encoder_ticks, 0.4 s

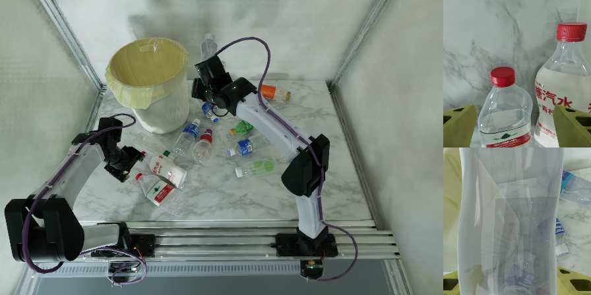R joints 43 118 121 -43 15 38, 455 33 272, 72 28 -63, 8 -94 -33, 50. L joints 2 76 52 -56 4 -54, 248 295 99, 17 -8 -98, 80 -57 19, 59. Camera -110 -9 851, 51 -1 -86, -1 -100 1
2540,3392,3422,1558,2222,2481,50,2074,2909,2644,1407,2099,1429,59

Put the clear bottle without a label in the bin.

2567,3430,3531,1822,2138,2209,10,2079,2916,2642,1392,2104,1433,59
